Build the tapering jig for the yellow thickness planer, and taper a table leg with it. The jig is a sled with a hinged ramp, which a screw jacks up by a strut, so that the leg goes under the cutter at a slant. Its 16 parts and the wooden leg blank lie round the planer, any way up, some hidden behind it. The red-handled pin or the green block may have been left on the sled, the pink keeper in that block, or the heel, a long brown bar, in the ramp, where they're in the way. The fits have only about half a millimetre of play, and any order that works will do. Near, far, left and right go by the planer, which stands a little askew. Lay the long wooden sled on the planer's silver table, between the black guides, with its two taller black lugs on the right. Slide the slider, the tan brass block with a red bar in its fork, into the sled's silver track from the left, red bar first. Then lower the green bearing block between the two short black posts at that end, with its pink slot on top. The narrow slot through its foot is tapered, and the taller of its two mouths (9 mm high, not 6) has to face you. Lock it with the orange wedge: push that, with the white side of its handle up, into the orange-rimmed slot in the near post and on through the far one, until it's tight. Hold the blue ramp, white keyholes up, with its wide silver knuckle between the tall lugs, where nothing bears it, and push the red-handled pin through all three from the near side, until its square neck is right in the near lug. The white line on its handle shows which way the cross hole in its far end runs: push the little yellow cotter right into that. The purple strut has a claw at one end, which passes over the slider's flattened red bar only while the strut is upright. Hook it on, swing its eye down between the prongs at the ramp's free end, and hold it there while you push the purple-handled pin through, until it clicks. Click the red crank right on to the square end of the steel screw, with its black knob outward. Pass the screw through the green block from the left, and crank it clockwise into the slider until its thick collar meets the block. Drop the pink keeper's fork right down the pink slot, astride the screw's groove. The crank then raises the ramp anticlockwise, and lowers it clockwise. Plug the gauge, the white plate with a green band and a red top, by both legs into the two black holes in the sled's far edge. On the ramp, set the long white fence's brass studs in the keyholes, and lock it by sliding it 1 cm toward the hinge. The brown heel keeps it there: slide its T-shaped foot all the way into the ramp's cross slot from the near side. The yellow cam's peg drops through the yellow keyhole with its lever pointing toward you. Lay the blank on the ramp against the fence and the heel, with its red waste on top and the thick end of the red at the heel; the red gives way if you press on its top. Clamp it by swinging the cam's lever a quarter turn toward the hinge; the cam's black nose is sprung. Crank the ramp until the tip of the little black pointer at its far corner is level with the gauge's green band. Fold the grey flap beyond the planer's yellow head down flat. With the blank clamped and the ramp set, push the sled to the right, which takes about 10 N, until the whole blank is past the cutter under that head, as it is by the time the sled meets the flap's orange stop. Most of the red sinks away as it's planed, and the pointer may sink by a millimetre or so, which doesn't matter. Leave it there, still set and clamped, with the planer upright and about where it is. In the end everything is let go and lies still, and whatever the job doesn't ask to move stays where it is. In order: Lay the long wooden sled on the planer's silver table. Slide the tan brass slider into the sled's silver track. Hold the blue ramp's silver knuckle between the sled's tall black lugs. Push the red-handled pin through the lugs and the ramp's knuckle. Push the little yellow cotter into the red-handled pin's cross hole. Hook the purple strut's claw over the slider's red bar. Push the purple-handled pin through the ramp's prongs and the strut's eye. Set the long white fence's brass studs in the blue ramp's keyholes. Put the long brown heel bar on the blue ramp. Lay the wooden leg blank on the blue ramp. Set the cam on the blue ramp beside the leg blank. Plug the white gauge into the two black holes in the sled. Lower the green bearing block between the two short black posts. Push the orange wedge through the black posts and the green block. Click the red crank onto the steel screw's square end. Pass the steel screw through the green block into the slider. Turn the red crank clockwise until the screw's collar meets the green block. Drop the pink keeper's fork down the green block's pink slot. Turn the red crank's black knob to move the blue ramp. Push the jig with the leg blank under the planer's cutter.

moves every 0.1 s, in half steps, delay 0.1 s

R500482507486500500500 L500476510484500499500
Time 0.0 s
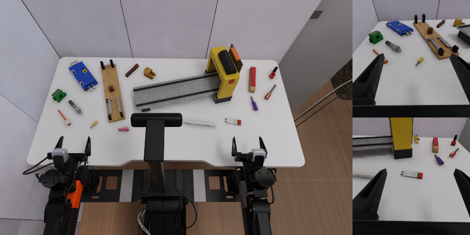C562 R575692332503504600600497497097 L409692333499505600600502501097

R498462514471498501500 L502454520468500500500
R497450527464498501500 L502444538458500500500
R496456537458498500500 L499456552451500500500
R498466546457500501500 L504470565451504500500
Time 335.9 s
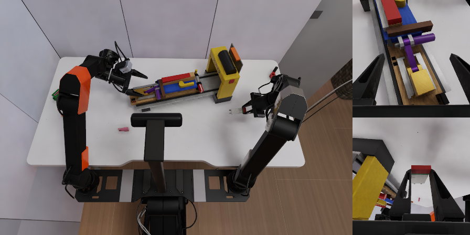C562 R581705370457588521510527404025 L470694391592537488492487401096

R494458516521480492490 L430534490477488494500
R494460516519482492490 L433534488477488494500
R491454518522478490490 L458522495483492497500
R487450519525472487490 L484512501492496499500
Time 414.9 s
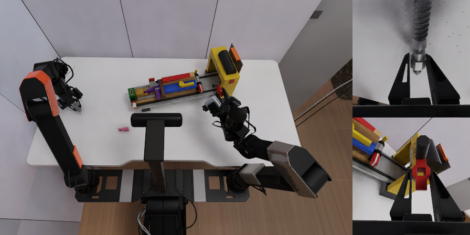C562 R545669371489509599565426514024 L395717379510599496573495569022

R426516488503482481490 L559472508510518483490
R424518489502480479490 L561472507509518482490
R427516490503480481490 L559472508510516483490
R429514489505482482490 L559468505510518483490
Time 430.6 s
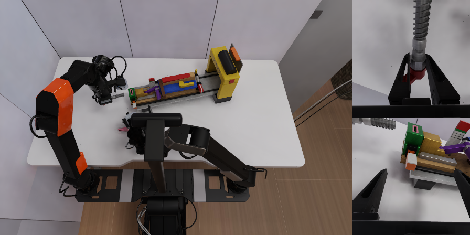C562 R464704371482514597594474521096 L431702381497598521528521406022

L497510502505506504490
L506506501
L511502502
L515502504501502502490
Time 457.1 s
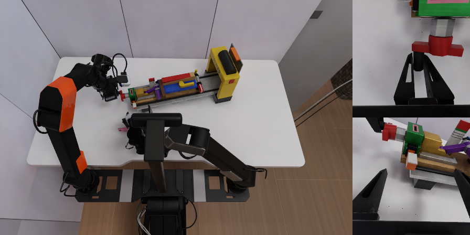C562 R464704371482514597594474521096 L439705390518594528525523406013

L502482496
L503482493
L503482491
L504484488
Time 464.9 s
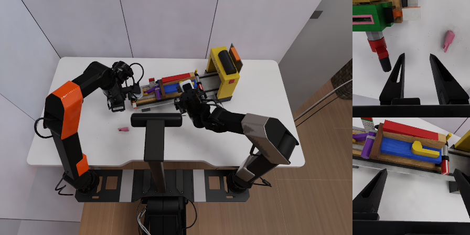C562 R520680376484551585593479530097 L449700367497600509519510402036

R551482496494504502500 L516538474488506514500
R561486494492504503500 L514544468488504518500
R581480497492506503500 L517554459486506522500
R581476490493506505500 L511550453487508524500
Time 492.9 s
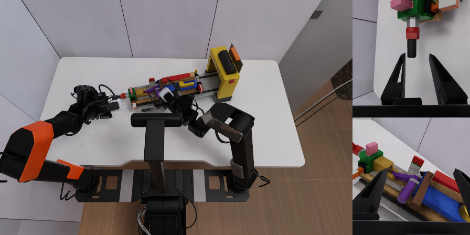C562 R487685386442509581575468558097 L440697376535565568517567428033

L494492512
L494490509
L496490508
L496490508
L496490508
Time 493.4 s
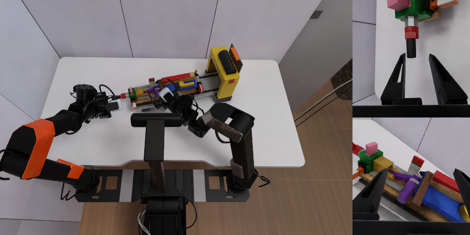C562 R487685386442509581575468558097 L440697377535565568516567428033

L495492506
L498494504
L500496503
L501496502
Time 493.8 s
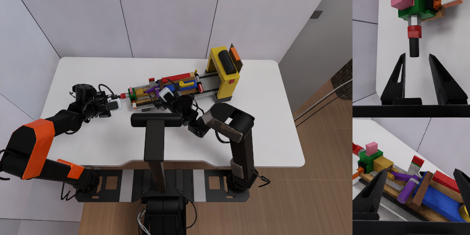C562 R487685386442509581575468558097 L439696378535564569517568428033

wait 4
L504502509
L508506514501498502500
L509508516
L507510507
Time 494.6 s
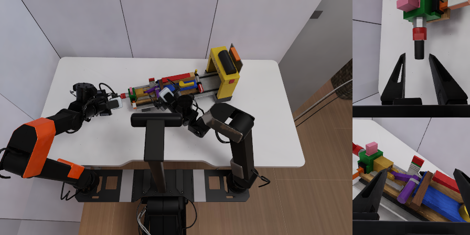C562 R487685386442509581575468558097 L440696380534563570517569430033

L506510508
L507512510
L508514511
L507516510
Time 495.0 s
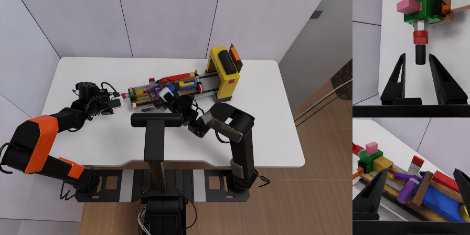C562 R487685386442509581575468558097 L441697382534562570517569430033

L505514507
L501510502498498501495
L502506499498498501495
L502504499500500500493
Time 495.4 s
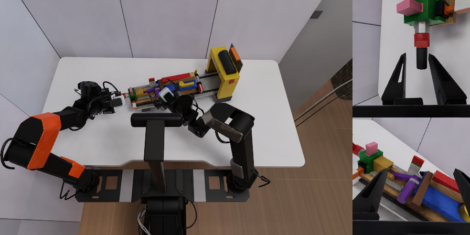C562 R487685386442509581575468557097 L442698383533562571517569430029

L502504499499500498493
L500506497497500500493
L499504498498500501493
L500502500500500500493
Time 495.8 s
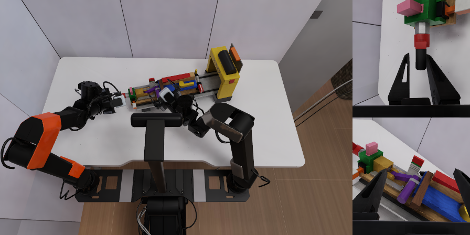C562 R487685386442509581575468557097 L442698383534562571518569430020

L500502500500500500493
L500502500498500501493
L500500500500500500494
L500500500500500500495
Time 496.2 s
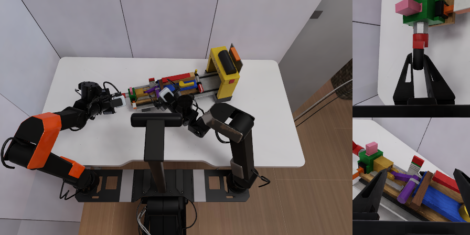C562 R487685386442509581575468557097 L442698383533563570518569430014

L500500500500500500495
L500498500500500500506
hold
hold
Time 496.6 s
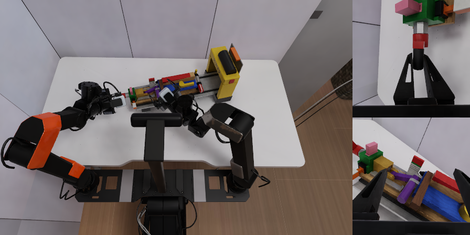C562 R487685386442509581575468557097 L442698383533563570518569430014

hold
L499496506
L498492511497502500500
L497494517
L495494521
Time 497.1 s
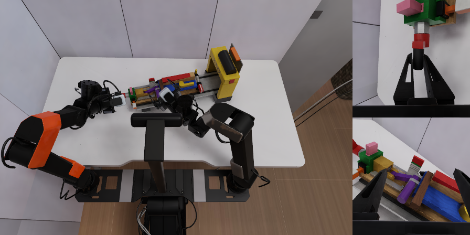C562 R487685386442509581575468558097 L442698384534564569517568429014

L495498521
L496500522
L496504522
L495508521
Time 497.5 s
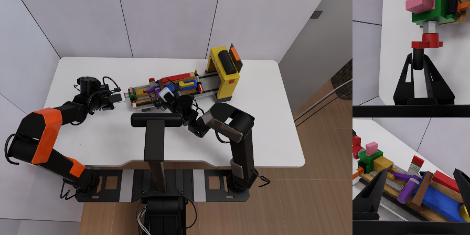C562 R487685386442509581575468557097 L441698388534564569517568429014

L495512518
L496516515
L496520512
L496520512
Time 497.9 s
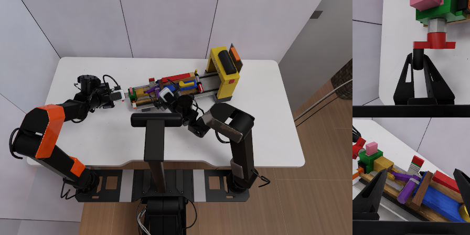C562 R487685386442509581575468557097 L440700390534564570517568429014

L497520509
L497522507
L500524503
L500526500
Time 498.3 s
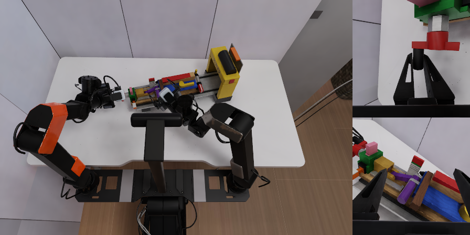C562 R487685386442509581575468557097 L440702392534563570518569430014

L499526496
L500526493
L500526490
L502530486
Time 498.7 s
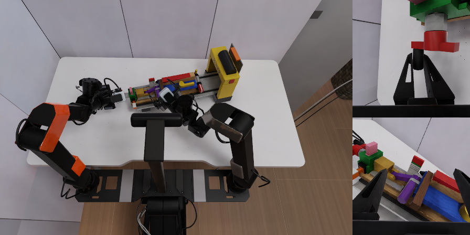C562 R487685386442509581575468557097 L440704392534561571518570431014

L503528481497500502500
L504528475
L505526472494500502500
L507524468493502500500
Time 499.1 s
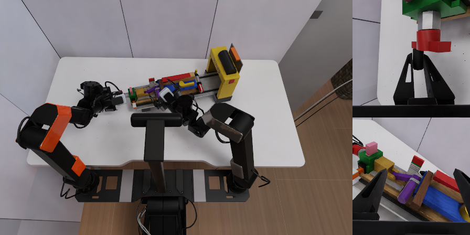C562 R487685386442509581575468557097 L440706391532560573519572433014

L508520465493504500500
L507508471
L506500477
L506496477
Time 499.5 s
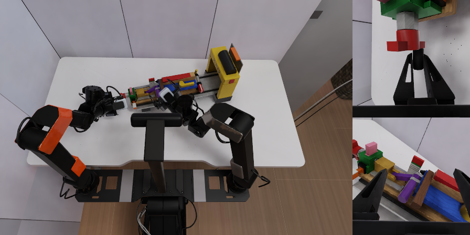C562 R487685386442509581575468557097 L441709385533563570518569430014

L506492477
L505488479
L505484482
L504480485
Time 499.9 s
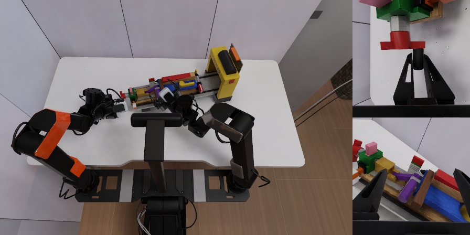C562 R487685386442509581575468557097 L442708382534563570517569429014

L505476489
L503476491
L503476493
L502474496
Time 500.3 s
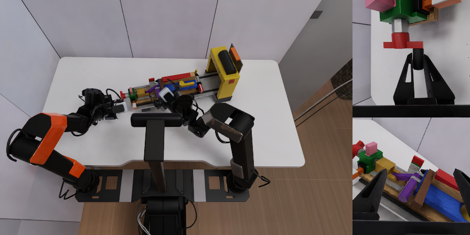C562 R487685386442509581575468557097 L442706380534564569517568429014

L500474500
L501472504
L500472507
L500472510
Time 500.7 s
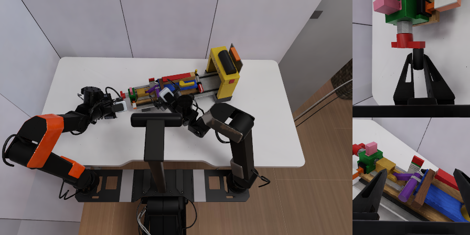C562 R487685386442509581575468557097 L442703379534565568516567428014

L499472516
L497472519
L496472525
L495474528506498498500
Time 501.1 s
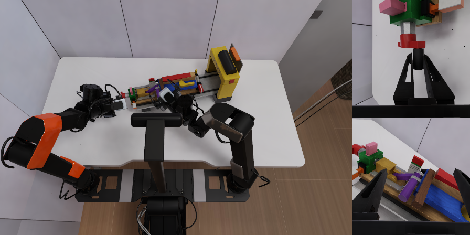C562 R487685386442509581575468557097 L442701381534566567516566427014

L493478529
L495482531
L495494528
L494500526
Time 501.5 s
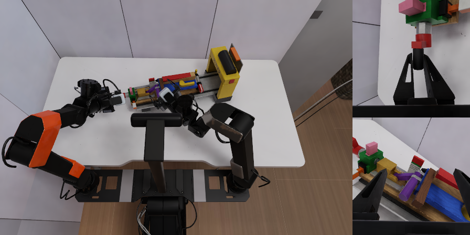C562 R487685386442509581575468557097 L441697385533564569517568429014

L494504523
L496508522
L497512519
L495516518
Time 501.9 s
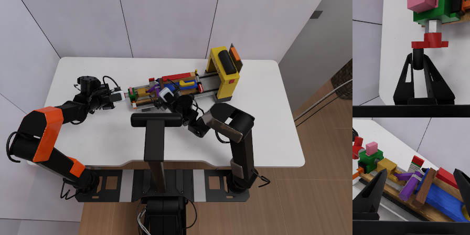C562 R487685386442509581575468557097 L440698389533564570517569429014

L496518515
L496518512
L498518511
L499520508
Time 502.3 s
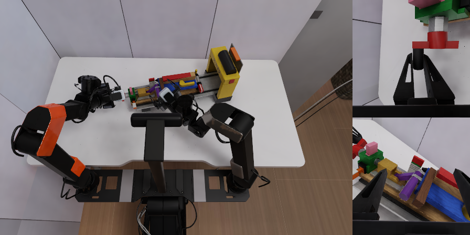C562 R487685386442509581575468557097 L440701391533563570517569429014

L499520506
L500518503
L500514500
L500514497
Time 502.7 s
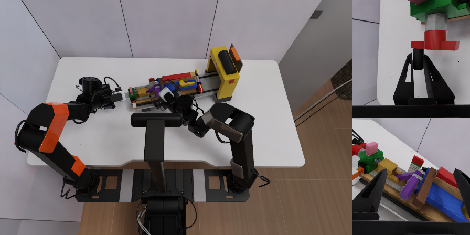C562 R487685386442509581575468557097 L440704392533563570518569430014

L502516496
L501516494
L499514496
L500510497
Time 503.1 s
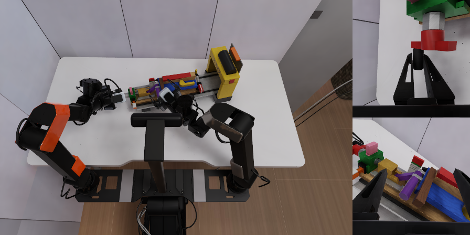C562 R487685386442509581575468557097 L440705392533562571518570431014

L500508497
L500508497
L500508497
L500508497
L500506497
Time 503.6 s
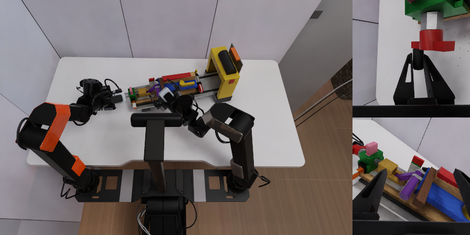C562 R487685386442509581575468557097 L440705391533562571518569430014

hold
hold
hold
hold
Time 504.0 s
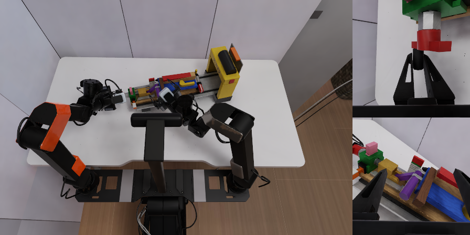C562 R487685386442509581575468557097 L440706391533563570517569430014

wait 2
L500504497499500498500
L500510493496500498500
L500512490
L500512490
L500510490
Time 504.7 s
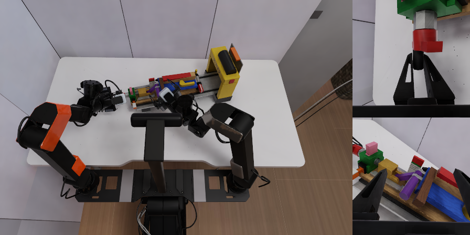C562 R487685386442509581575468557097 L440707390534563570518568429014

L501508487
L502504489
L504502488
L503500491
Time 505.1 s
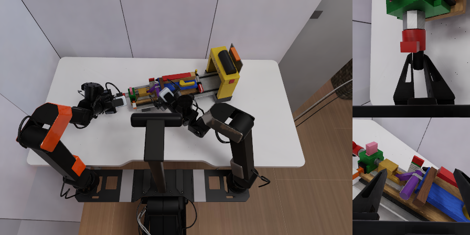C562 R487685386442509581575468557097 L441709388534564569518567428014

L501498494
L500496497
hold
hold
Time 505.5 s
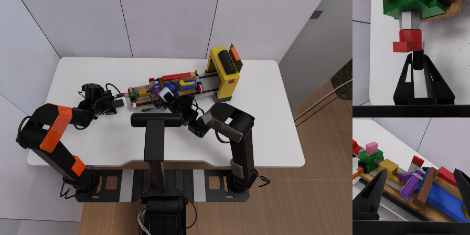C562 R487685386442509581575468557097 L441709388534564569518567428014

L499498498501500502514
L502498499501500502514
L501496502502500499509
L501494504
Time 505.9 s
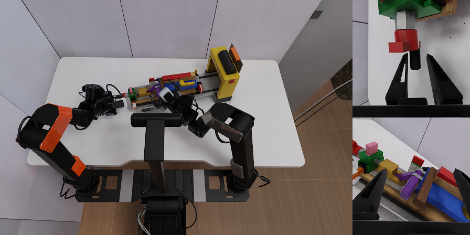C562 R487685386442509581575468557097 L441710387534565568517567428027

L498494504
L500496503
hold
hold
hold
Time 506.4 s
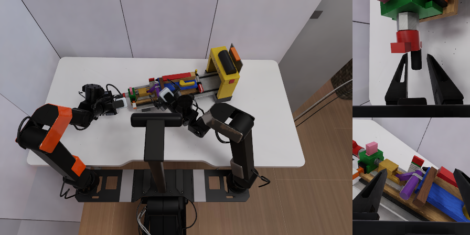C562 R487685386442509581575468557097 L441709387534564569518567428027

hold
R522478500495504496500 L494494492
R542458497488510494500 L491488484
R557428497488512496500 L488482479
R537430496497506502500 L492486486
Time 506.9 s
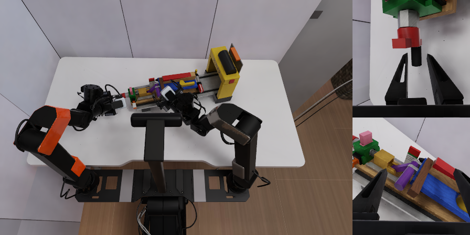C562 R493684386447520582576469557097 L440708385534564569518567428027

R542436497498506501460 L490482485499496498500
R553450499491508497460 L485480479497492495500
R563446500489510498460 L484474477499488491500
R565434499493510500460 L486470480499484488500
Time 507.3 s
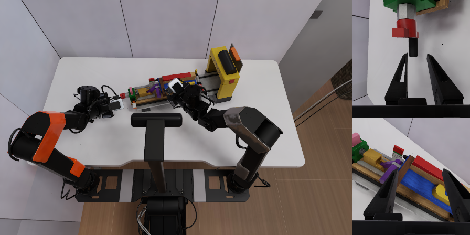C562 R502676387452527584578470554051 L438705382533564569524565428027

R569440498492508499469 L491476480498482487500
R568446499490508500485 L492478481498482487500
R570448500491510501500 L493480480498482487500
R572452499491510501500 L493478480497482485500
